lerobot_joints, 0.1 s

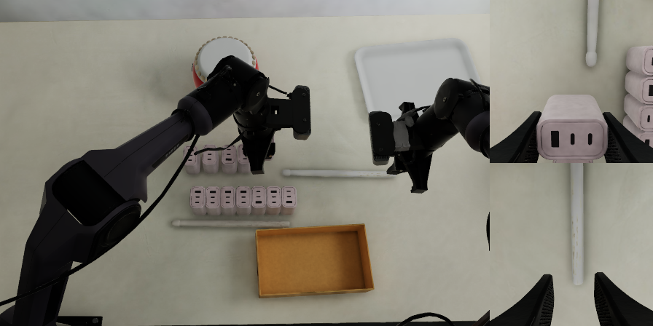R joints -8 110 -70 13 57 -100, 347 -267 92, 0 16 -99, 100 4 0, 29. L joints -42 129 -112 -7 67 52, 366 -27 110, 5 -21 -98, -100 -3 -4, 43. Camera 17 -13 858, 38 3 -93, 5 -100 -1
{"right_j1.pos": -8.1, "right_j2.pos": 109.5, "right_j3.pos": -69.5, "right_j4.pos": 13.0, "right_j5.pos": 56.9, "right_j6.pos": -99.8, "right_grip.pos": 29, "left_j1.pos": -41.8, "left_j2.pos": 128.6, "left_j3.pos": -111.8, "left_j4.pos": -6.6, "left_j5.pos": 67.3, "left_j6.pos": 51.6, "left_grip.pos": 43}

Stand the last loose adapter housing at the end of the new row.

{"right_j1.pos": -8.1, "right_j2.pos": 109.5, "right_j3.pos": -69.5, "right_j4.pos": 13.0, "right_j5.pos": 56.9, "right_j6.pos": -99.8, "right_grip.pos": 30, "left_j1.pos": -41.7, "left_j2.pos": 129.6, "left_j3.pos": -111.0, "left_j4.pos": -6.5, "left_j5.pos": 66.0, "left_j6.pos": 51.6, "left_grip.pos": 33}
